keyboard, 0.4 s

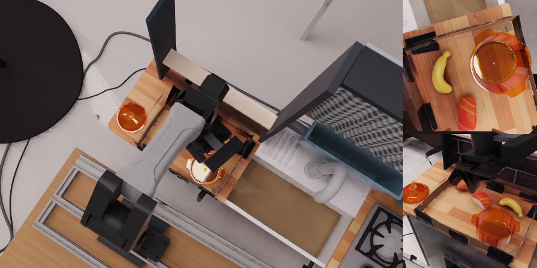R -8 886 138, 16 97 -20, -76 -1 -65, 53. Camera 953, 1 99 15, 100 -1 0

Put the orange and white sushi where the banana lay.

> d3 f36 w4 e1 x1
